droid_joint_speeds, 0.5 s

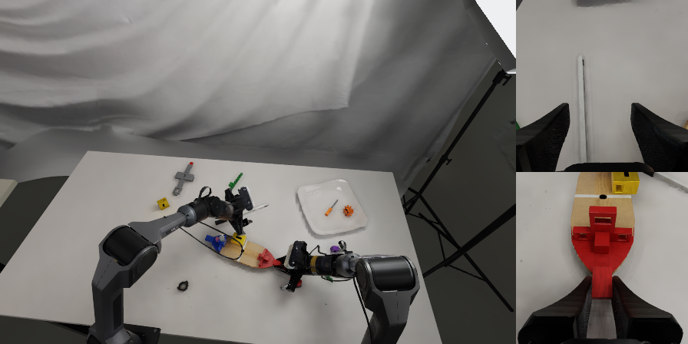R joints 8 111 -34 -83 -46 23, 277 -103 28, 20 74 -64, 97 -26 0, 18. L joints -27 117 -76 -35 22 71, 427 27 81, 42 -46 -78, -88 -40 -24, 61. Camera -70 -37 919, 64 3 -77, 9 -100 3

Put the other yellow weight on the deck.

[0.00, 0.00, 0.00, 0.00, 0.00, 0.00, 0.96, 0.04, -0.05, 0.24, -0.06, -0.62, -0.32, 0.39]
